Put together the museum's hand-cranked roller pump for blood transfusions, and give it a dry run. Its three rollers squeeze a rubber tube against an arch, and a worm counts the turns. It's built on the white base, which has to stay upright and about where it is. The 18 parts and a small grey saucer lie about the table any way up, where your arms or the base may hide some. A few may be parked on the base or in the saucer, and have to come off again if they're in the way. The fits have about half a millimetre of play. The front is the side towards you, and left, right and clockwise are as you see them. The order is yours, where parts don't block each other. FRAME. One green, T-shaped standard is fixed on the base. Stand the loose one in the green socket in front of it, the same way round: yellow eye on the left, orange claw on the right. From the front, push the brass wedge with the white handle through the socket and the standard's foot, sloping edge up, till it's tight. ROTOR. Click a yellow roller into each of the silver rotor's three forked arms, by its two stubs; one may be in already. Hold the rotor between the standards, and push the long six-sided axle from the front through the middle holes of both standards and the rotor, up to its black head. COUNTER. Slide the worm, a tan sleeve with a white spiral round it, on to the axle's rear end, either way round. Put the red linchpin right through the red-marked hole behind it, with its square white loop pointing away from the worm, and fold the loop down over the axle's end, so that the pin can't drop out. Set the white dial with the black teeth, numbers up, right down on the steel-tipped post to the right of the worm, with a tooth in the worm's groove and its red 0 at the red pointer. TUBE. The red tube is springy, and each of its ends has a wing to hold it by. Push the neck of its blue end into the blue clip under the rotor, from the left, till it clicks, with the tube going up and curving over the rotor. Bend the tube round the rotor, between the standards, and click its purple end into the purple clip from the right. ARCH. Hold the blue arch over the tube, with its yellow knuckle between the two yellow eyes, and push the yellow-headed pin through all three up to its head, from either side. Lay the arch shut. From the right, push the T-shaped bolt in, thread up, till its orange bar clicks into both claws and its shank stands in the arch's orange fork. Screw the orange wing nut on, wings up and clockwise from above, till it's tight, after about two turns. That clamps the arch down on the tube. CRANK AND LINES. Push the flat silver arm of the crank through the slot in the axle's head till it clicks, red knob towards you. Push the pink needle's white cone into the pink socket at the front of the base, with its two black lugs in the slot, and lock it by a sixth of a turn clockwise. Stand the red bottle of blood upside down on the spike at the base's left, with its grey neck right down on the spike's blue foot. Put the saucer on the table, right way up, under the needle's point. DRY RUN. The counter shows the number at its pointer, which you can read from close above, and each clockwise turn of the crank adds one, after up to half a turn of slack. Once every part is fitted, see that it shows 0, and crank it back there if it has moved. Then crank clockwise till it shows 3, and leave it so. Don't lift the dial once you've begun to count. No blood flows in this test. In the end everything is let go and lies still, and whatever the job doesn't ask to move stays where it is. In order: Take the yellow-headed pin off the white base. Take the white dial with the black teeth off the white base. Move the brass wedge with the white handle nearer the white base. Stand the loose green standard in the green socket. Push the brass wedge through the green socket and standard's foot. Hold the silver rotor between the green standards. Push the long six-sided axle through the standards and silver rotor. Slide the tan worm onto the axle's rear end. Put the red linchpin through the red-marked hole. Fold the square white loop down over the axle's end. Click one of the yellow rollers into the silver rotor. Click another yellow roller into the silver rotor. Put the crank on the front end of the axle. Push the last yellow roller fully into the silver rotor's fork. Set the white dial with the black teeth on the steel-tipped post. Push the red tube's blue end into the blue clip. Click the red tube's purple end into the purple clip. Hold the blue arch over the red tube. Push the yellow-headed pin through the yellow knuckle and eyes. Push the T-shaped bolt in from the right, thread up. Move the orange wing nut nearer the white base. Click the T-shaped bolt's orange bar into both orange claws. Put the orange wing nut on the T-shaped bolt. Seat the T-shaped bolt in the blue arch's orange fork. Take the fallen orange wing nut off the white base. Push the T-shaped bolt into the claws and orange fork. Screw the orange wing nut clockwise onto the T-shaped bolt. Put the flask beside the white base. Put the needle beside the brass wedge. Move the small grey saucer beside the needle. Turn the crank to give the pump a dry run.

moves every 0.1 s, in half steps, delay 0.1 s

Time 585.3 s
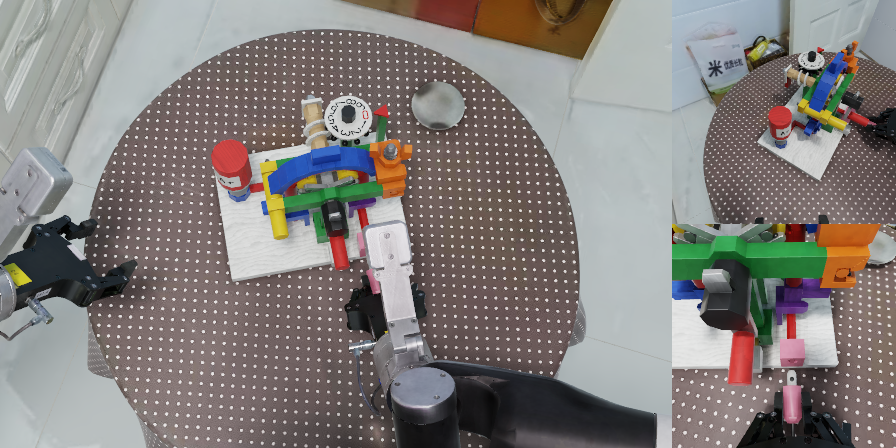C571 R509759326486570570598500519016e593694263 L439721324548573549571500430053e365649230

R499500514
R497498510
R497498508
R497496510
